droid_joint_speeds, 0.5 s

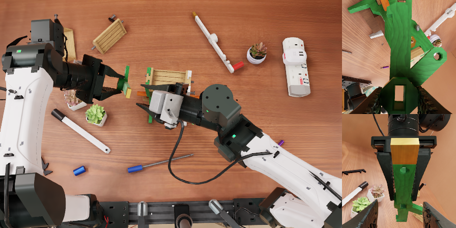R joints 42 77 42 28 -27 -31, 263 81 270, 37 92 -12, 84 -28 46, 40. L joints 2 91 83 -74 45 -62, 312 148 231, 14 -70 -70, 84 -29 45, 30. Camera 27 19 880, 30 0 -95, -3 -100 -1

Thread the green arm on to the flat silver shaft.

[0.03, 0.12, 0.10, 0.02, 0.03, 0.00, 0.56, 0.00, 0.00, 0.00, 0.00, 0.00, 0.00, 1.00]
